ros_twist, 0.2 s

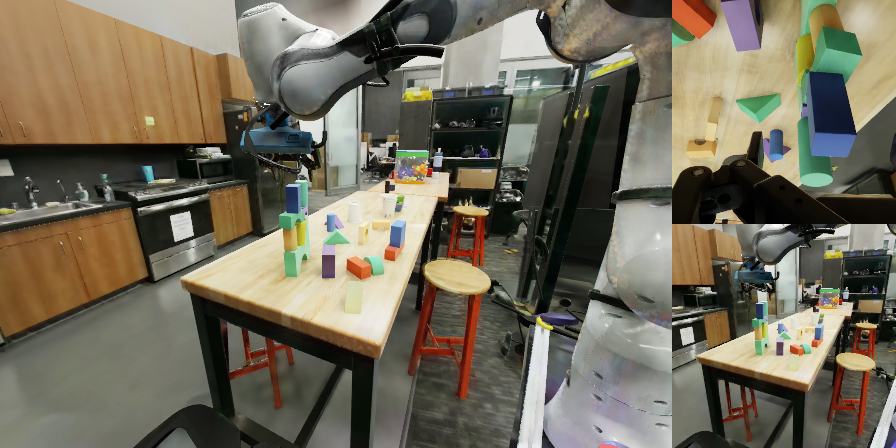R 644 59 281, 30 -43 -85, 84 54 2, 87. Camera 146 496 373, 60 -74 -31, -77 -63 0

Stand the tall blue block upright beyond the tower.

twist: {linear: {x: 0.023, y: -0.014, z: 0.007}, angular: {x: 0.01, y: 0.01, z: -0.04}}
gripper: {position: 0.087}
